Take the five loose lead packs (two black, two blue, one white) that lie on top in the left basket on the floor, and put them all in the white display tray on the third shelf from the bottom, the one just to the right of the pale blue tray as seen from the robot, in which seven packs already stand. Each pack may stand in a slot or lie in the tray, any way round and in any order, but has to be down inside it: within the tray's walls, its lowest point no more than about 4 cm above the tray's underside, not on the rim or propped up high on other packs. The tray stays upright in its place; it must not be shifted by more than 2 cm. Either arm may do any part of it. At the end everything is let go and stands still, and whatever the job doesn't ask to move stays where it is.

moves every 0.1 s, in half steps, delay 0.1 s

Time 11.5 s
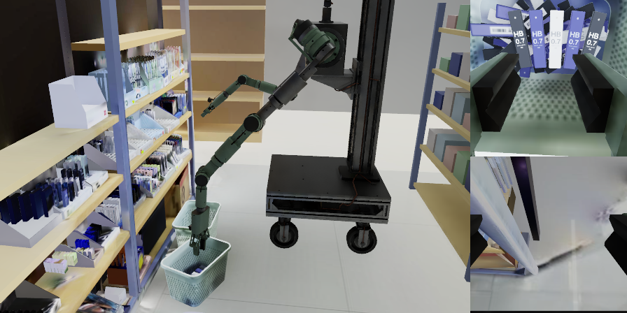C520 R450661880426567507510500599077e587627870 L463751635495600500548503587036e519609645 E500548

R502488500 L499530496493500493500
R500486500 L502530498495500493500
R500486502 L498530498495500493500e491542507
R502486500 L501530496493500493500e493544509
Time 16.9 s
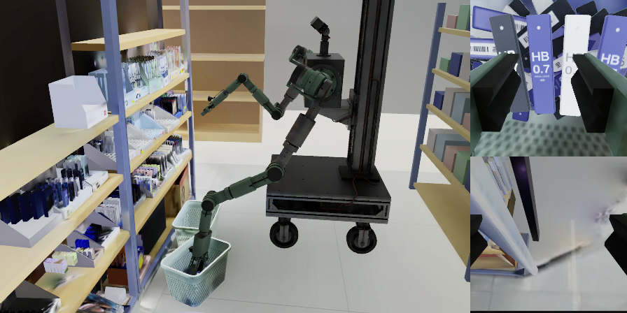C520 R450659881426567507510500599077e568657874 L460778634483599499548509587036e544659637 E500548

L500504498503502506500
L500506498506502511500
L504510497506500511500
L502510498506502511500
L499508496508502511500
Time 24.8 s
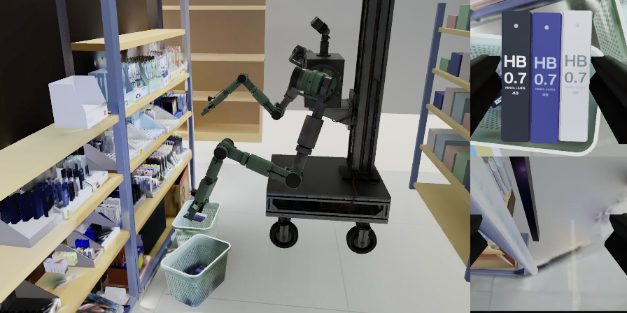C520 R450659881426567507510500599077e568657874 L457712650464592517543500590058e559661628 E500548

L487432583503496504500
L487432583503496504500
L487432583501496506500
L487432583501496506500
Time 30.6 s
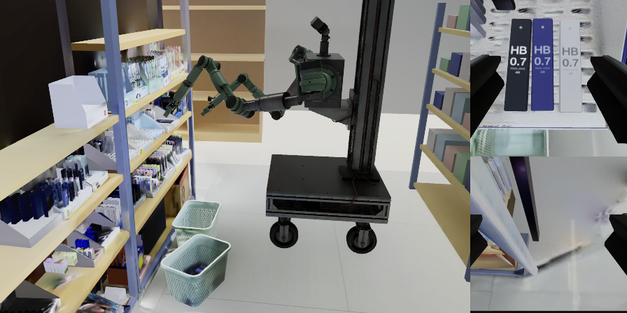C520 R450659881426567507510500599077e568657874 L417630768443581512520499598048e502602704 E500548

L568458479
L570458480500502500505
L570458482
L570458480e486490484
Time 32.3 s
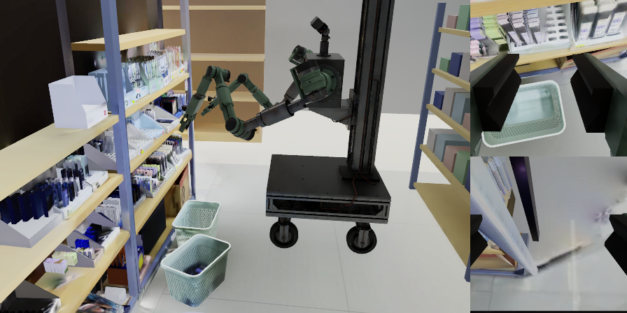C520 R450659881426567507510500599077e568657874 L437651748458588521537495593036e503625679 E500548

L519710378504514483500e573606373
L533710358502514486500e590596364
L549704342500512488500e604582360
L561688328499510492500e614564359
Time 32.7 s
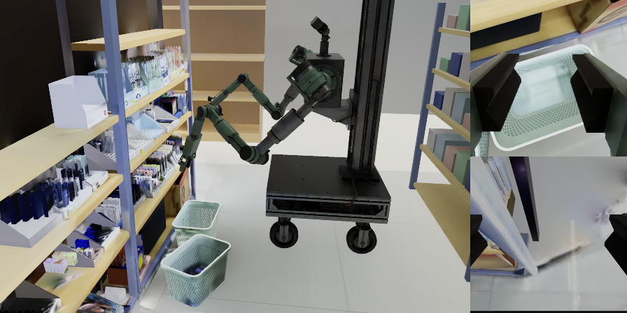C520 R450659881426567507510500599077e568657874 L441695721471592528547489587036e520646652 E500548

L573672316497510496500e624546360
L583648313496508499500e627526365
L587624314494506501500e622508376
L586600322492508503500e614494389
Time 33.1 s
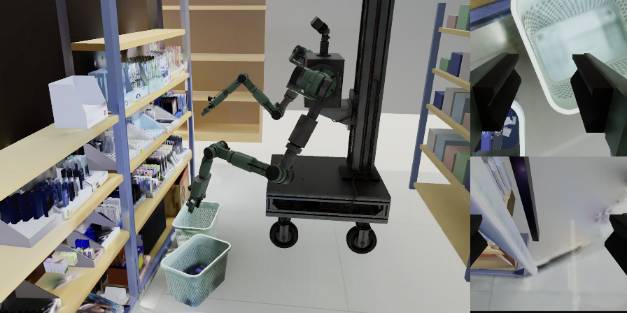C520 R450659881426567507510500599077e568657874 L455729682474593528554490584036e545654623 E500548

L584578337490508501500e602482405
L575556356490506501500e586476421
L561538385492506503500e570474438
L549526417494504503500e550478455
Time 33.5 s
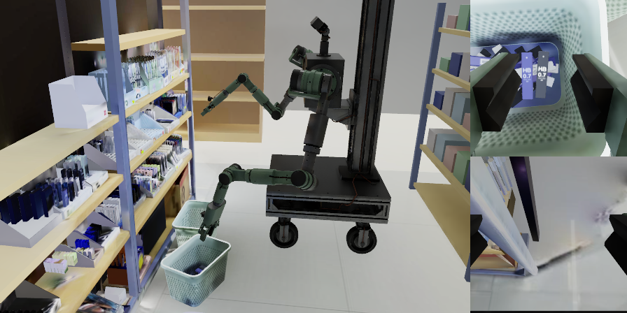C520 R450659881426567507510500599077e568657874 L471743649473593523559497581036e565651604 E500548

L530514453496502501500e529486474
L512506484e509496491
hold
hold
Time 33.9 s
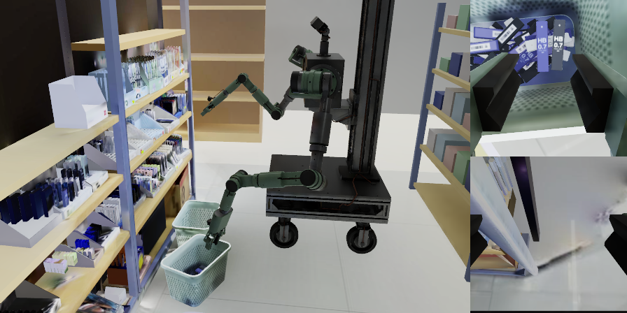C520 R450659880426567507510500600077e568657874 L476746640472594521560500580036e571649599 E500548

L503500504
L503500504
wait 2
L496512503e497504505
L487538506e486512518
L477568511498500502500e475520536
L470590520497500505500e466526549
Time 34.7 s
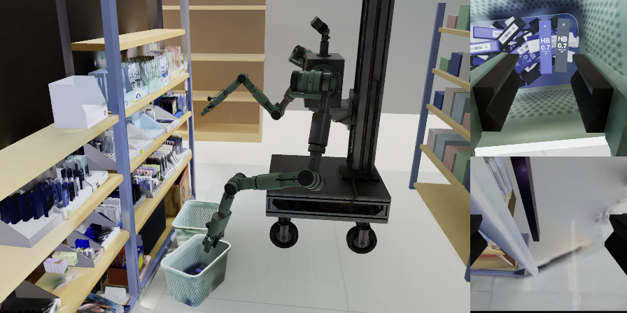C520 R450659880426567507510500600077e568657874 L474752640472594520560500580036e569650602 E500548

L469598524495502505500e457526558
L469594524495504505500e456524561
L475580522495504505500e459520556
L482560519495504505500e468514545
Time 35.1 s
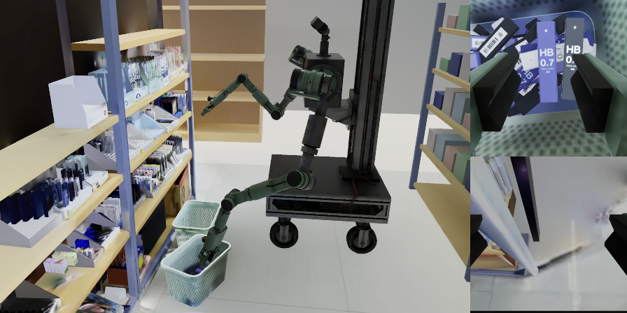C520 R450659880426567507510500600077e568657874 L468772644469594517561506579036e561655613 E500548

L488534514496504503500e480508529
L495512505e491504511
hold
hold
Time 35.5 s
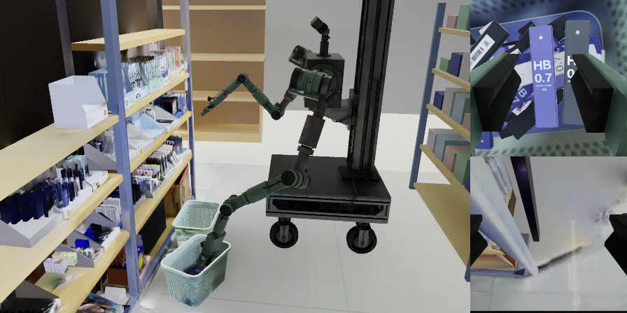C520 R450659880426567507510500600077e568657874 L466778646468594516563508577036e557657618 E500548

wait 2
L498504502
L498506502
L498508500
L498508500
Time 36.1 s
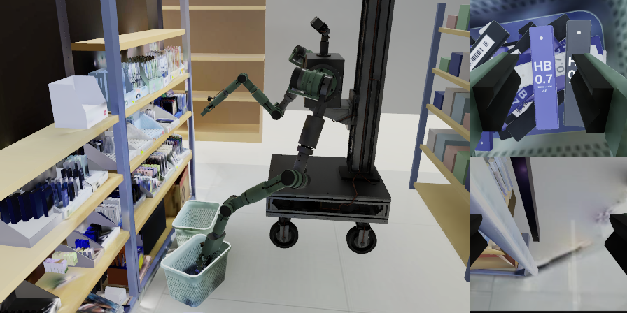C520 R450659880426567507510500600077e568657874 L466779646468594516563508577036e556657619 E500548

L498506502
L500506500
L500508500
L498508500500500502500
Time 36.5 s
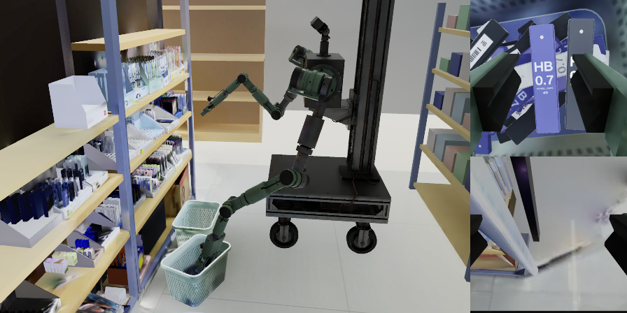C520 R450659880426567507510500600077e568657874 L466780646468594516563508577036e555657620 E500548

L498504500
L500506500
L500508498
L498504500
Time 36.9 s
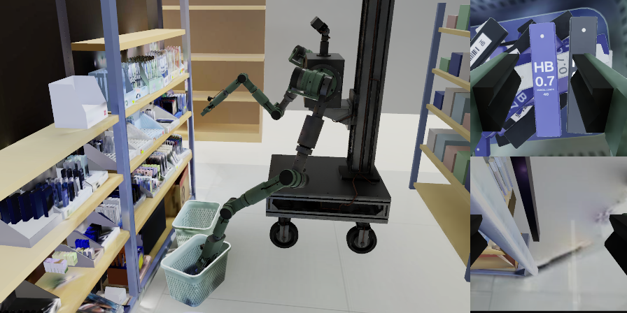C520 R450659880426567507510500600077e568657874 L465782645467593516563509577036e555657620 E500548

L500500500
hold
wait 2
L495502493
L492502485
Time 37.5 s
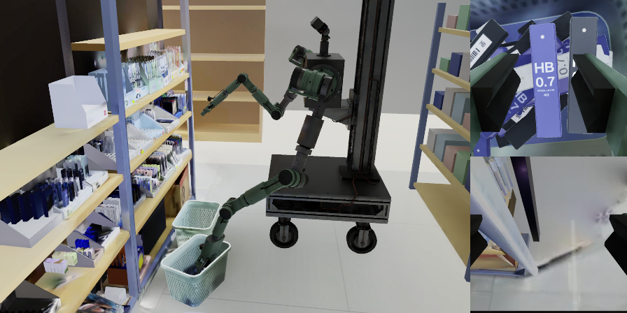C520 R450659880426567507510500600077e568657874 L464782646467593516563509578037e554657621 E500548

L490500483
L490500483
L492500483
L492502483
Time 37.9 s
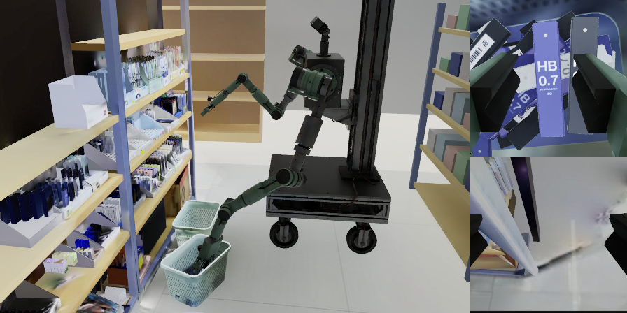C520 R450659880426567507510500600077e568657874 L462782643467593517563508578037e552656620 E500548

L495502491
L497494496
L499488494
L506486503504500497520
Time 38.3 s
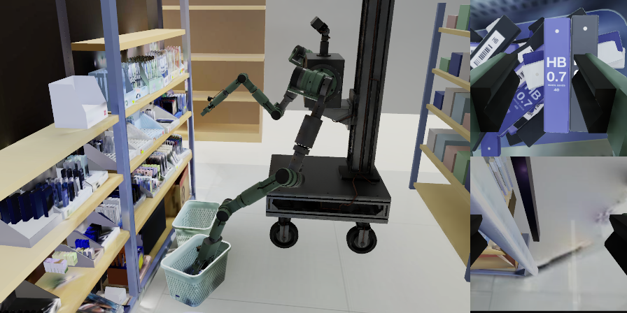C520 R450659880426567507510500600077e568657874 L462781641467593516563508577038e551656619 E500548

L512484516507500493520
L517484520509500493514
L515482518509500493500
L509492509505500495500
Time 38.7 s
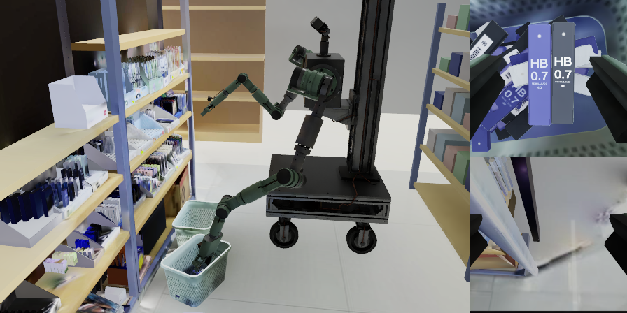C520 R450659880426567507510500600077e568657874 L465778645472593521563502577057e552655617 E500548

hold
hold
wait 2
L500510500
L498520502498498500500
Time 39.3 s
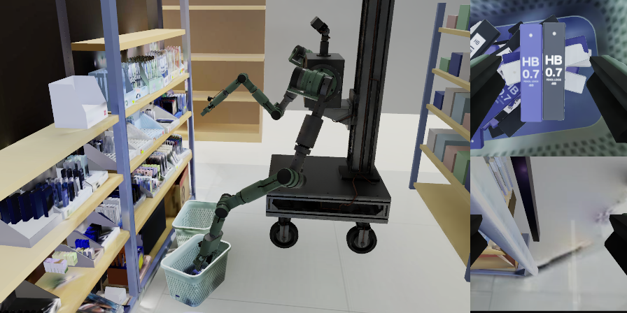C520 R450659880426567507510500600077e568657874 L466777645473594523563500577057e552655616 E500548

L496522503
L496524503
L498524502
L499522504
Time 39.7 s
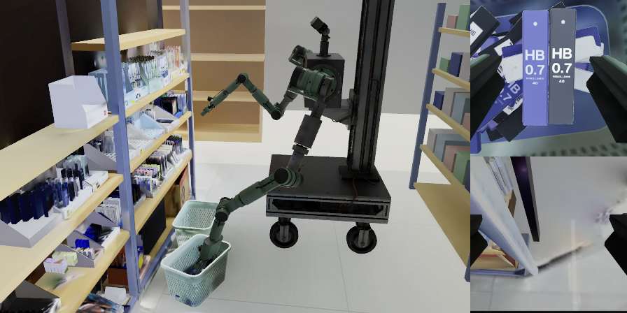C520 R450659880426567507510500600077e568657874 L465782644473594521563501578057e550655620 E500548

L498512502500500500493
L498502502500500500493
L498500502500500500495
hold
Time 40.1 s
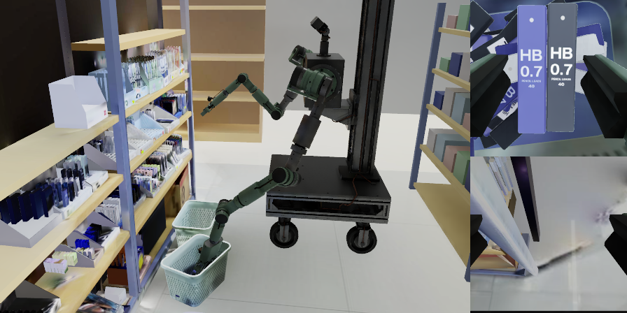C520 R450659880426567507510500600077e568657874 L465784644473594521563501578049e548655622 E500548

hold
hold
L500500500500500500493
L500498500500500500493
L500498500500500500486
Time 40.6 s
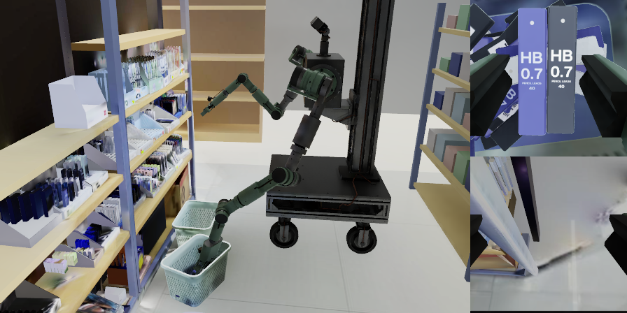C520 R450659880426567507510500600077e568657874 L465784645473594521563501578045e548655622 E500548

L502498500500500500492
L500498500500500500495
L500500498500500500495
L504474497500500500495
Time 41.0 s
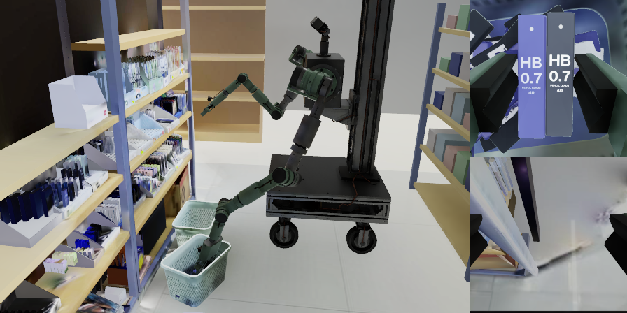C520 R450659880426567507510500600077e568657874 L465784645472594522563501578038e549655621 E500548

L507450495500500500505
L509446489
L511444488
L507468493
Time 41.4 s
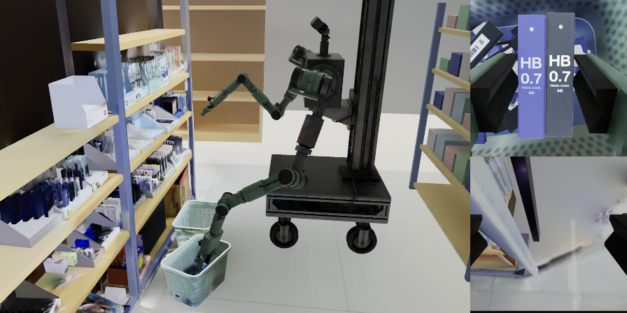C520 R450659880426567507510500600077e568657874 L466773645472594522563500578038e554654614 E500548

L503496495
hold
hold
hold
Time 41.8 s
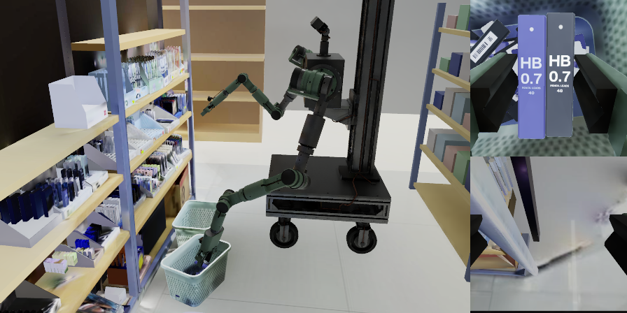C520 R450659880426567507510500600077e568657874 L466771644473594521563501578038e556653611 E500548

hold
L504454497
L505408495
L509396489
L511398488
L507398495
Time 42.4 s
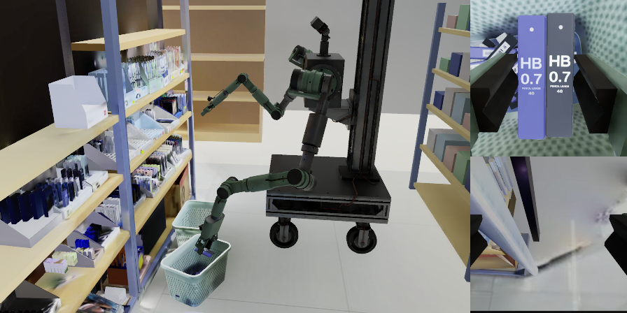C520 R450659880426567507510500600077e568657874 L467752644473594522563500578038e560649603 E500548

L504398501
L497404525500498502500
L492410545503494504500
L484420563503492504500
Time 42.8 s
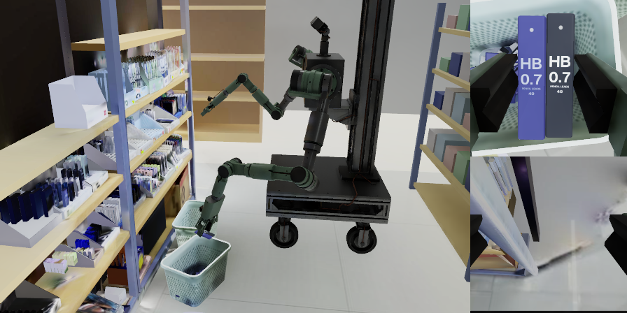C520 R450659880426567507510500600077e568657874 L467730646471593521561501579038e561645596 E500548

L480428573501494504500
L478430578501494506500
L480428577503492506500
L480428577503492506500
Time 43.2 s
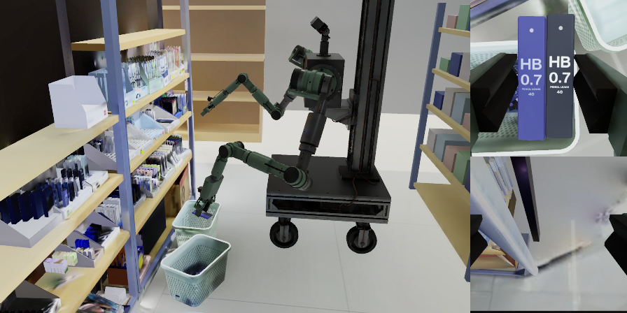C520 R450659880426567507510500600077e568657874 L464714661467592521555501583038e555648602 E500548

L478428578503494506500
L478428578503494504500
L478428578503492504500
L477428580503492506500
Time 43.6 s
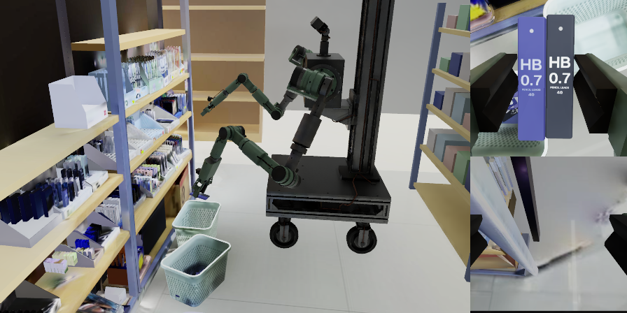C520 R450659880426567507510500600077e568657874 L460699678463591520550501587038e545650614 E500548

L478428580501494506500
L478426580503494506500
L478426578503492506500
L480428577503492506500
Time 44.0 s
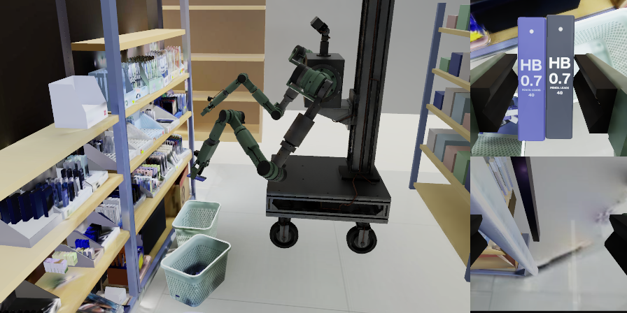C520 R450659880426567507510500600077e568657874 L455683695459589519544501590038e532650629 E500548

L478426580503494506500
L478426580503492506500
L478426580503492506500
L480426579503494506500
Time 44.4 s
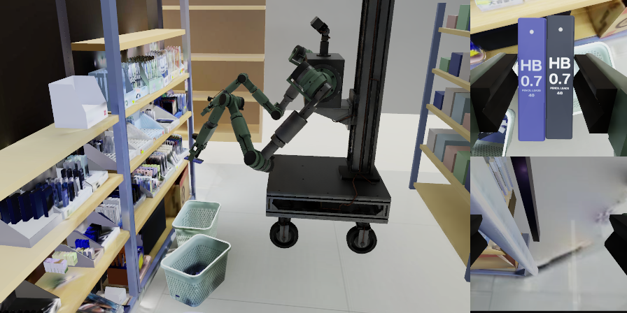C520 R450659880426567507510500600077e568657874 L451668711454587518539501592038e520646647 E500548

L480426579503492506500
L478426580503492504500
L480424579503494504500
L480424579503492506500
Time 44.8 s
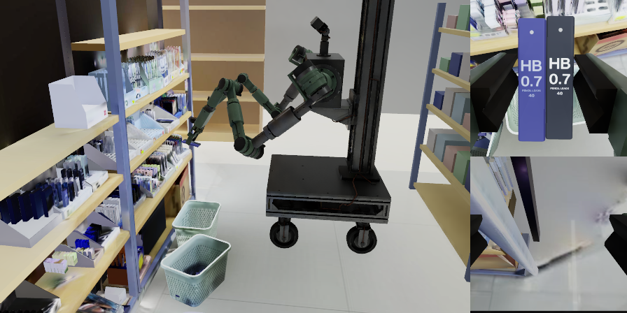C520 R450659880426567507510500600077e568657874 L447652728451585517533500594038e510636666 E500548

L480426579501492506500
L480424579501494506500
L480424579503492506500
L482426579503492506500e470420559
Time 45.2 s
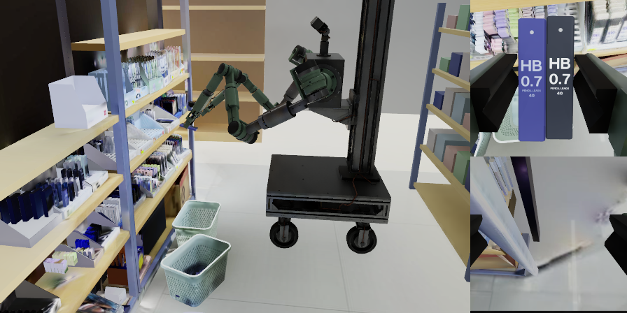C520 R450659880426567507510500600077e568657874 L443637745447583515527500596038e504623683 E500548

L482424579503494506500e471412552
L488454544
L498486512
hold
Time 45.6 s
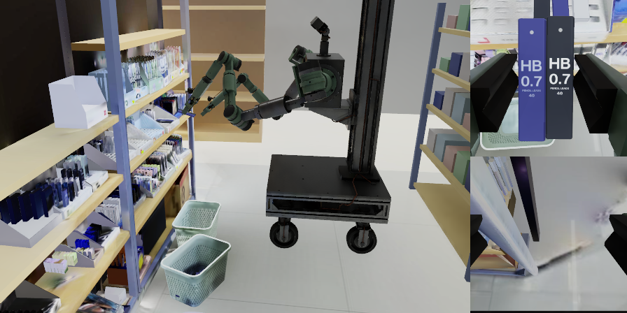C520 R450659880426567507510500600077e568657874 L440625757443581514523499597038e499610692 E500548

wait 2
L493502505e498496502
L476506517e495486507
L458512532498502498500e491472511
L441514540e488458516
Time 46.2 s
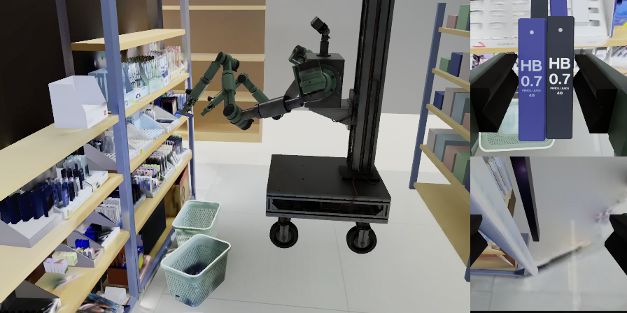C520 R450659881426567507510500600077e568657874 L436627760444582514523500597038e499608693 E500548

L429514540498498500500e488452518
L421512531e488448518
L420510521500496500500e490450515
L427506512502494502500e492456513
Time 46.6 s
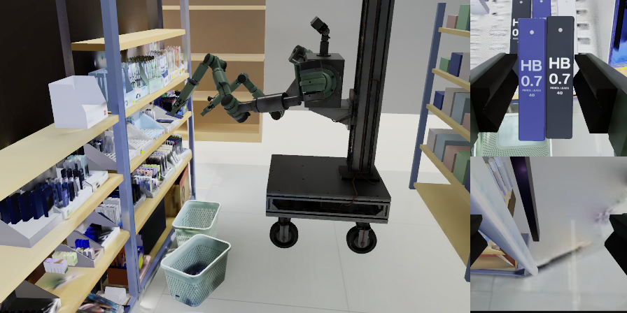C520 R450659880426567507510500600077e568657874 L421630767445582512522501598038e496599696 E500548

L440500504503496504500e495466509
L464498501e497480506
L488500502e499492504
L498500502
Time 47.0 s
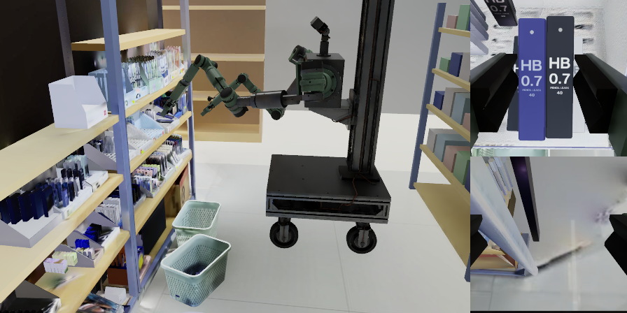C520 R450659880426567507510500600077e568657874 L411631768443582511520500598038e495592698 E500548

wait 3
L500506500
L500510500
L500506500500498500514
L500502498500498500509
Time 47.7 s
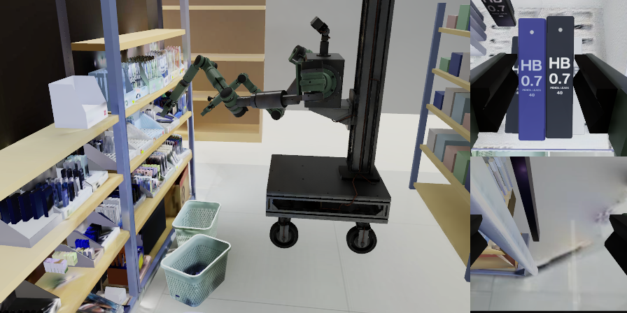C520 R450659880426567507510500600077e568657874 L410631769443581511520500598040e496592698 E500548

L500500500500500500506
hold
hold
hold
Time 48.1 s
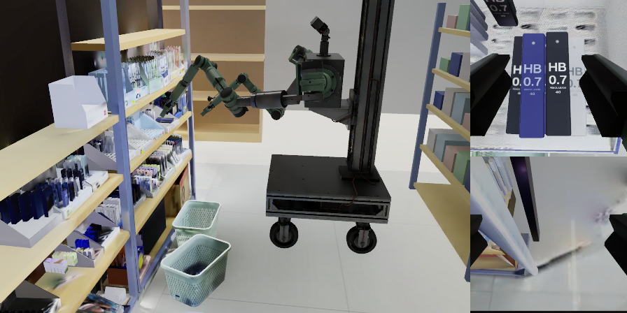C520 R450659880426567507510500600077e568657874 L410632768443581511519500598048e495593698 E500548

L512502498
L524502495
L527502494e491508477
L525502494e491506477
L523502493
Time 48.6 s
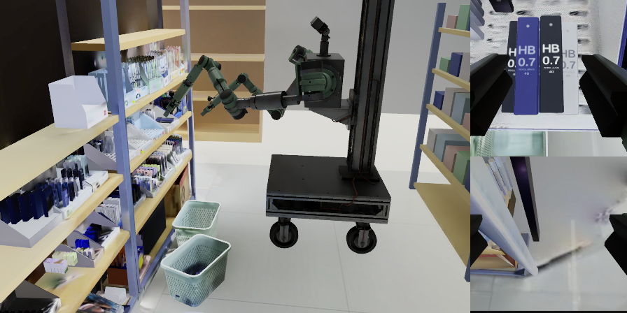C520 R450659881426567507510500600077e568657874 L415631769443581512520500598048e495594696 E500548

L541484486
L556466480502502500500
L560462480
L560462480500504498500
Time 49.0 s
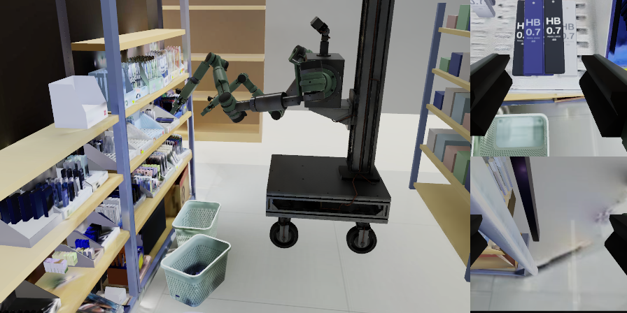C520 R450659881426567507510500600077e568657874 L425626765443581513521499598048e494597692 E500548

L560462480e489490481
L560460480e490486483
L533478487
L506496497
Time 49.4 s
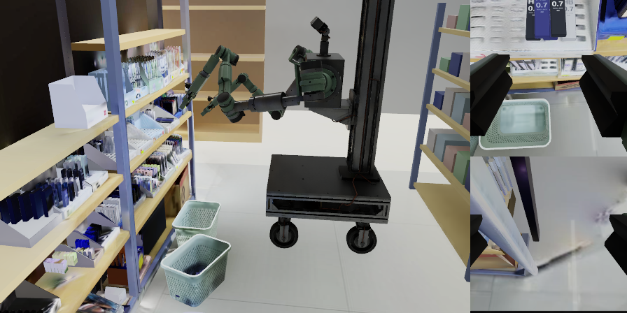C520 R450659881426567507510500600077e568657874 L437619761444582513522499598048e492596689 E500548

hold
hold
hold
hold
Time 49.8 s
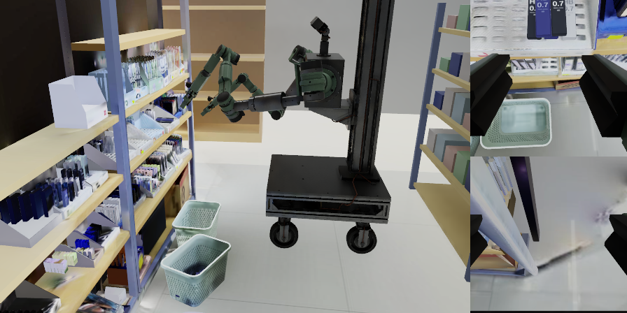C520 R450659881426567507510500600077e568657874 L438618761444582513522499598048e492595689 E500548

hold
hold
hold
hold
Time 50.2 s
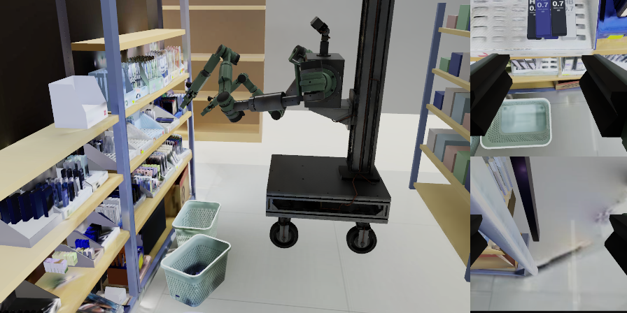C520 R450659881426567507510500600077e568657874 L438618761444582513522499598048e492595689 E500548

hold
hold
hold
hold
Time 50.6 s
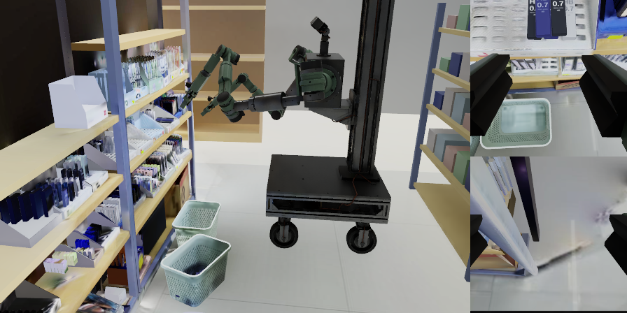C520 R450659881426567507510500600077e568657874 L438618761444582513522499598048e492595689 E500548

done
